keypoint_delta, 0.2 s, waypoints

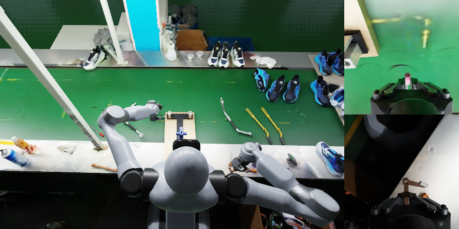R 396 1256 375, -2 100 -2, -54 1 84, 10. L -131 1281 910, 5 76 65, -100 0 8, 11. Camera 1330, -1 84 54, 100 1 0

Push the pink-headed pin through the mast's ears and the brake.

R500500500495500508505500492 L499499498511501499488501500
